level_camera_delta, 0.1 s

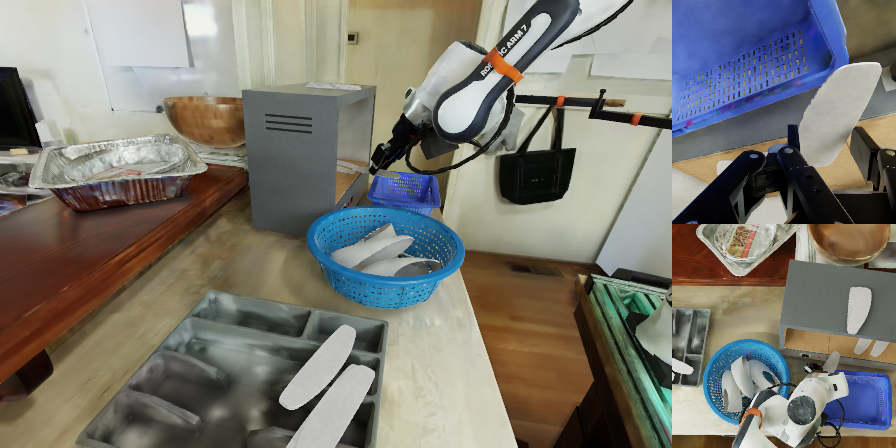R 122 247 836, -41 83 38, -68 0 -74, 40. Camera 401, 2 44 90, 100 -4 0

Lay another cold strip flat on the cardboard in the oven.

R431511562512498513489
